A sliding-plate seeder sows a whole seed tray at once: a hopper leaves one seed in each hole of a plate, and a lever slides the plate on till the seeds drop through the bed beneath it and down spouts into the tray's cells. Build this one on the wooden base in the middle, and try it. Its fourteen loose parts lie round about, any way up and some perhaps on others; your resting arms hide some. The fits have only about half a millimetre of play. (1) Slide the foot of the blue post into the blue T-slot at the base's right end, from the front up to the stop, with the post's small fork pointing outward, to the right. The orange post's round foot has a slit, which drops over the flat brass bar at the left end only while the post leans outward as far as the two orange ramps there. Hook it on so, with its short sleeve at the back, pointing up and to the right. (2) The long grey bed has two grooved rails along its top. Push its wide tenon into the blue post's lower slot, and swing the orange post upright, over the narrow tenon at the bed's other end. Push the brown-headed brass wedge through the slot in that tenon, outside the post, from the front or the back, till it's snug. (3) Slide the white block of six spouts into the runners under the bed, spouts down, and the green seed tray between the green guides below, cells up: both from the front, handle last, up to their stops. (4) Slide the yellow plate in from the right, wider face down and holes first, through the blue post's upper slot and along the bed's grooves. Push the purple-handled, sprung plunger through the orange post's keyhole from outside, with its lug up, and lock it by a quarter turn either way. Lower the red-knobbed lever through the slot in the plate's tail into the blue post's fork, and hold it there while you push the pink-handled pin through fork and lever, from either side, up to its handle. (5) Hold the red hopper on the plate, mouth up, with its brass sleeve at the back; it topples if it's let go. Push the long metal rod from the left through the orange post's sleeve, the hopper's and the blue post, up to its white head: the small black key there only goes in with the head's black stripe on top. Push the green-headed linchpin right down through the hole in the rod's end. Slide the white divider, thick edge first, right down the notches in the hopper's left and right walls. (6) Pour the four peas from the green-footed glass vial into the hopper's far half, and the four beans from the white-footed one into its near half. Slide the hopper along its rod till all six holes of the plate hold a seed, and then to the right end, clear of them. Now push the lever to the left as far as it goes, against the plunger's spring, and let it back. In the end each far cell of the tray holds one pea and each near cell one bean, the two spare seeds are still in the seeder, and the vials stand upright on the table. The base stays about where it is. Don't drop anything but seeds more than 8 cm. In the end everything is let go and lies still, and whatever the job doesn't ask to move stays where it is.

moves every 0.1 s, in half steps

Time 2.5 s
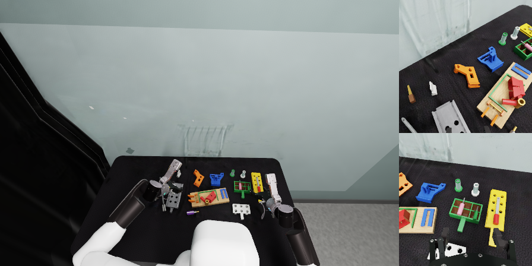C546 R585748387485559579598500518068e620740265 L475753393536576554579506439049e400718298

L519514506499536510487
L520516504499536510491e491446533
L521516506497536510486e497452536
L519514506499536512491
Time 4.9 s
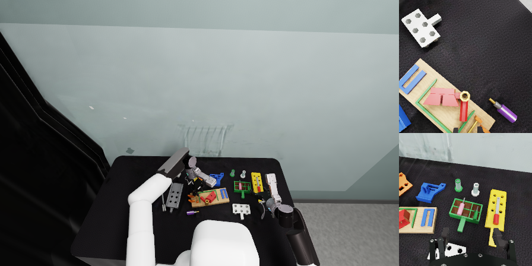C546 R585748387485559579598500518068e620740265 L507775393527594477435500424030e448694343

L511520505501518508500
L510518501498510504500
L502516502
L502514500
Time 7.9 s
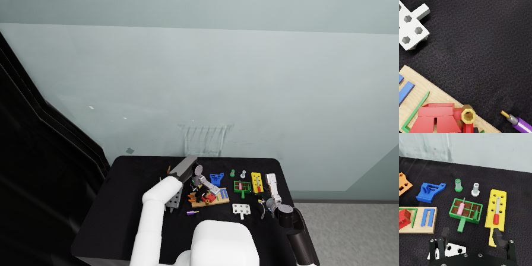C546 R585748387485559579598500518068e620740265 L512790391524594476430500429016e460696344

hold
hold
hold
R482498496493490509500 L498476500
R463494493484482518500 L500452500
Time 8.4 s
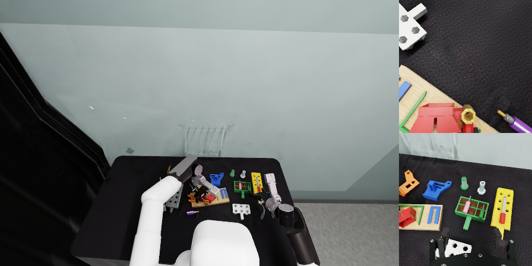C546 R582748386478562576597506524068e621739267 L511788390522594475430498429016e458694344

R464488497480480522494 L509438507510510495490
R460486500482480524494e544456540 L515442507517520490490
R464490499482480520493 L513452505521526490490
R466492497480480518500 L511458505523528490490
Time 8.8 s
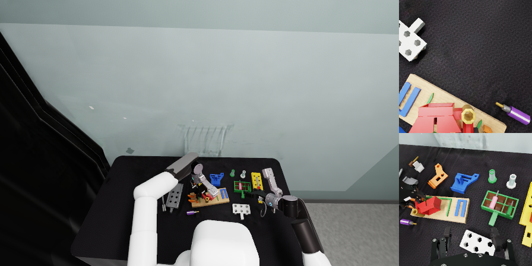C546 R572746384456566561590526536061e627732275 L512779391524596484421509440016e452685344

R462490498480480522495e538446539 L512460503523528488490
R464492497480480520500 L512460503523528488490e475450492
R464494497480480520495 L512460503523528490490e477454492
R460490498480478522500e522452542 L510460503523528492490
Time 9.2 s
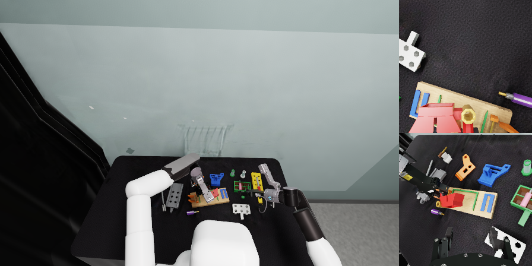C546 R562744382437565542577547544056e632724283 L514773392528596494411523460016e446677342

R462492498480480522500e518450544 L514460503521528488490
R464492499482480520500 L514460503521530488490
R460492500482480522500 L512460503523528488490
R458494500480480522500 L514460501523528488490
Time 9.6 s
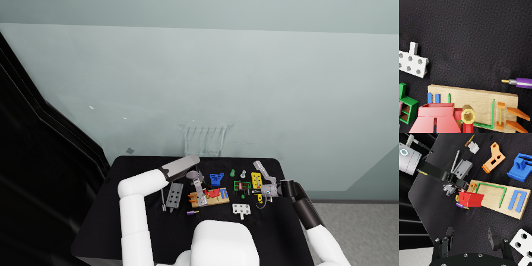C546 R553743380421557523560565547055e633717292 L515767392534594504407534484016e441672340

R456500500484484518500e493472549 L514460501521528490490
R458502504487488511500 L516462500519524490490
R466502503493492509500 L514470501513516491490
R472506505496496504500 L512474499511516491490
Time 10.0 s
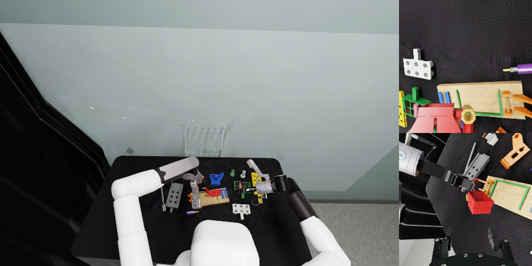C546 R546743380416552512551573546055e631714299 L517762393539591509408539503016e437669338

R478510504e501482512 L512474501513518493490
R480510502e507474509 L512474501511514493490
R490512503 L512476501509512493490
R494504503 L508484499506506495490
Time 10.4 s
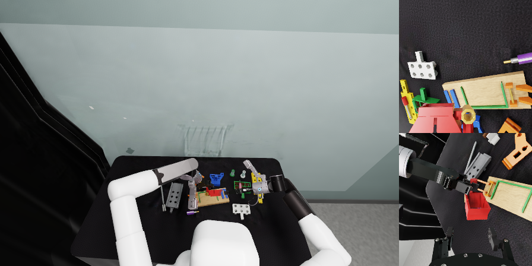C546 R542745381415552511551573545055e631711301 L518759393543589512410541514016e434668337

L508484499506508495490
Re510472503 L510480501508512495490
Re513466505 L510476501509514493490
R506502501 L512476501511514493490
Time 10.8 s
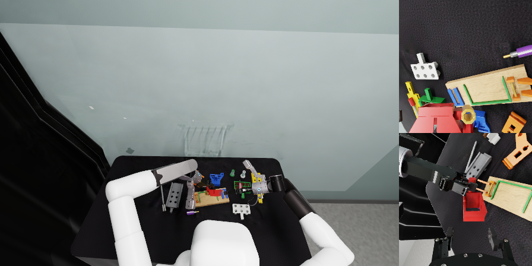C546 R542745381416552511551573546055e632709302 L518757393546588514413542524016e433668336

L508482499506506495490
L508488499
L506490501
L506490501
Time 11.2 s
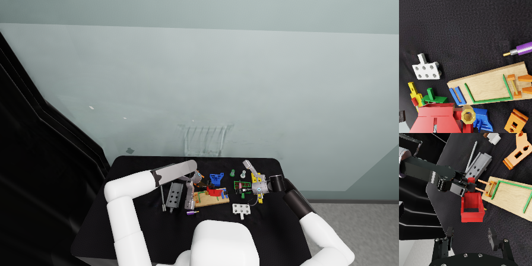C546 R542746381415552511551573546055e632708302 L518756393547587515413542526016e432668336

L506492501
L506492501
L504494502
L504494500
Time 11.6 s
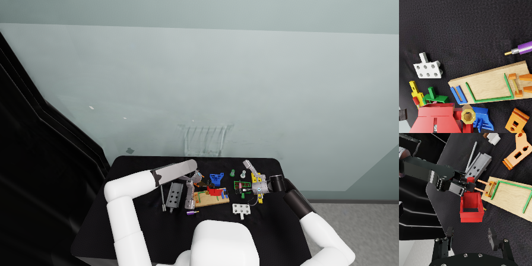C546 R542745381415552511551573546055e632708302 L519755393547587515413543526016e432668336

hold
hold
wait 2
R486510503
R474518506
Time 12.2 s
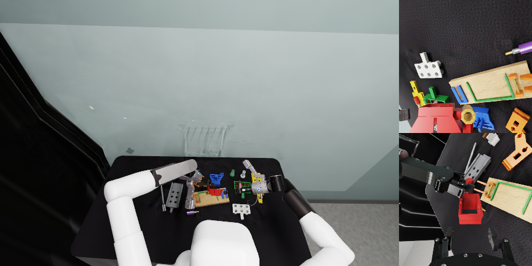C546 R541746381415552512551573546055e632708302 L519755393548587515414543526016e432668336

R470520503
R474518502e493492515
R480514502e497486514
R486512501
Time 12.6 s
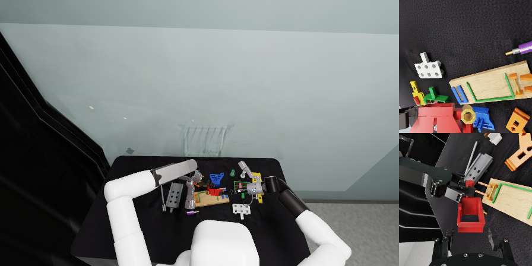C546 R536749382415552511551573546055e631708305 L519755393548587515414543526016e432668336

R486508503
R488506501
R488508501
R488510501e499488510
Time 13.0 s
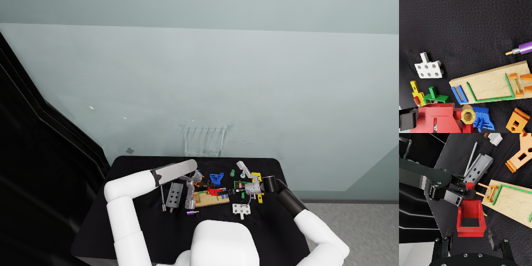C546 R534751382415552512551573546055e630708306 L519755393548587515414543526016e432668336

R488510499e499486510
R496504500502498498460
R500500502502500500460
R500500502500500500460
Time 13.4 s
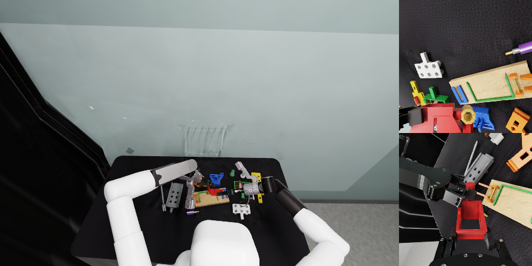C546 R533751382415552511551573546042e630706307 L519755393548587515414543526016e432668336

R500500502500500500460
R500500502500500500460
R500502502500500500460
hold
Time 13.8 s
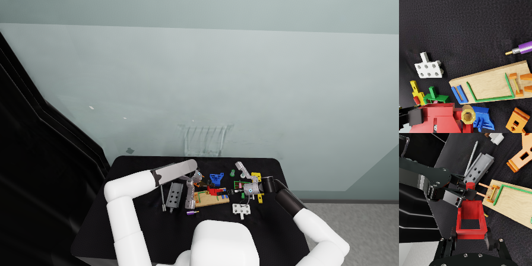C546 R533751382415552511551573546042e630706307 L519755393548587515414543526016e432668336

hold
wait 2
R500500500500500500514
R500500500500500500513
R500500500500500500511
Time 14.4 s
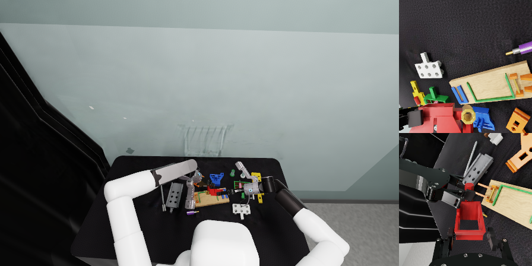C546 R533752383415552511551573546052e630706307 L519755393548587515414543526016e432668336

hold
hold
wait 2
R512490497
R526482496
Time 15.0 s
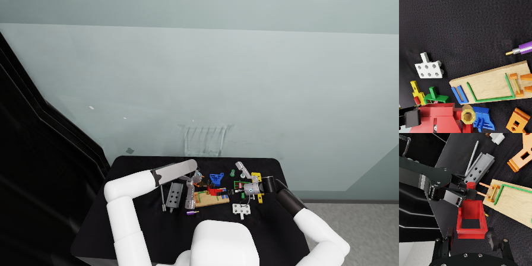C546 R534751382415552511550573546053e630706306 L519755393548587515414543526016e432668336

R538478498
R538478496
R530482497
R524486500e513474493
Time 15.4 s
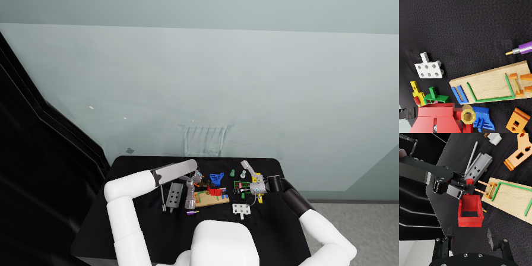C546 R540747381415551511550573546053e633703304 L519755393548587515414543526016e432668336

R514492499e508478497
R508498501
hold
hold
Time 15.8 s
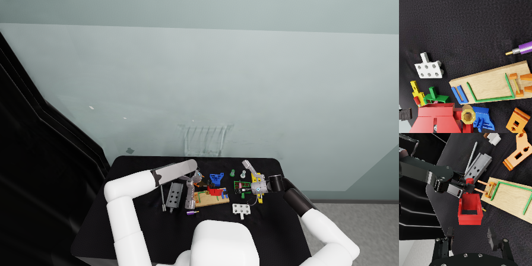C546 R541746381415552511550573546053e633701304 L519755393548587515414543526016e432668336

hold
R488508501
R478514502
R474516498
R478516498
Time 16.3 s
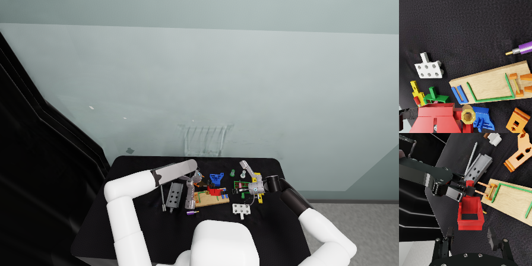C546 R538748382415552511551573546053e632702305 L519755393548587515414543526016e432668336

R482514500
R484512500
R486510501e497492508
R488510501e497490508
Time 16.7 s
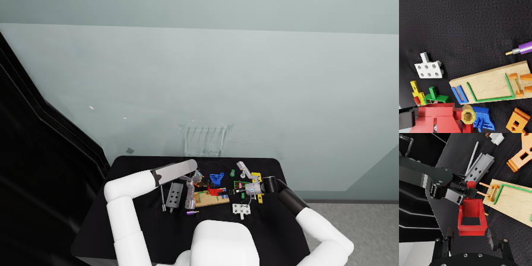C546 R534750382415551511550573546053e631702307 L519755393548587515414543526016e432668336

R490510503
R492506503
R496504502500502500460
R500502502500502500460
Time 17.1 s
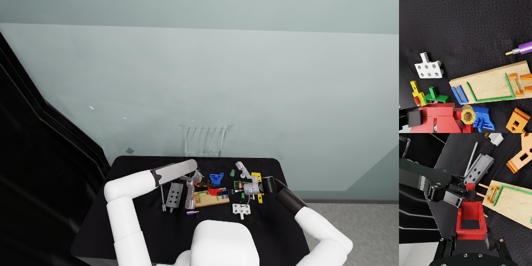C546 R533751382415552512551573546042e631702308 L519755393548587515414543526016e432668336

R500502498500500500460
R500502498500500500460
R500502498500500500460
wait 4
R500500500500500498514
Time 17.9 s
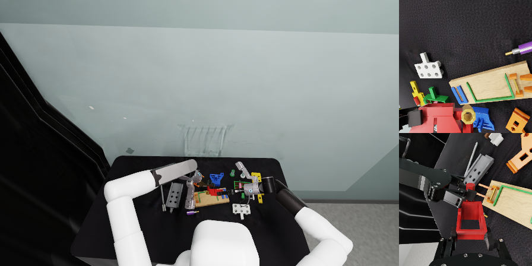C546 R533751382415552512551573546042e631702308 L519755393548587515414543526016e432668336

R500500500500500498513
R500500500500500500511
hold
hold
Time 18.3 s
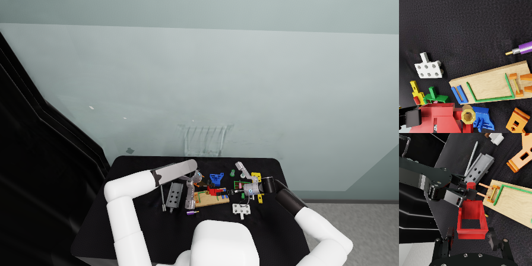C546 R533751382415552512551573546053e631702307 L519755393548587515414543526016e432668336

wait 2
R516492499
R528484497
R536478497
R532474497
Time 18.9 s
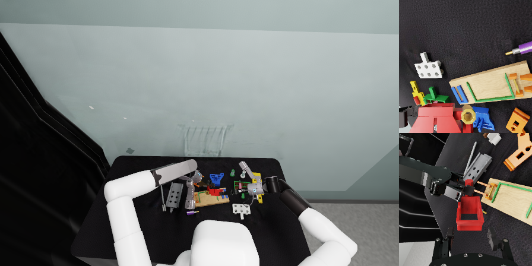C546 R537749381415552512551573546053e633701305 L519755393548587515414543526016e432668336

R526480498
R520484498
R510490497
R504494500
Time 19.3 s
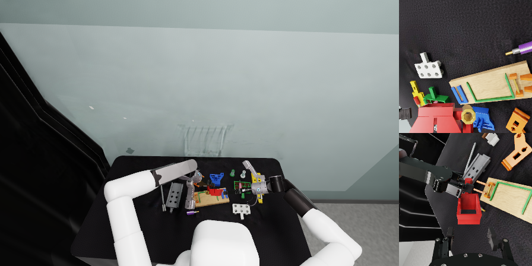C546 R542747381415552512551573546053e634699303 L519755393548587515414543526016e432668336

R500496498
R500496498
hold
R498496498
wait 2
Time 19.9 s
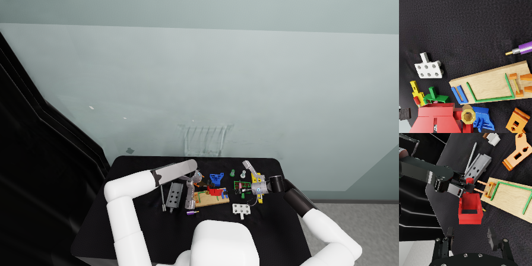C546 R541746381415552512551573546053e634699304 L519755393548587515414543526016e432668336

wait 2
R486508503
R476516504
R472518503
R478518500
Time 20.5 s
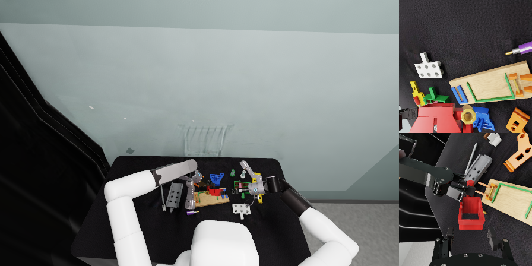C546 R538748382415552512551572546053e633700305 L519755393548587515414543526016e432668336

R482514502
R484514501
R486512501
R490510501
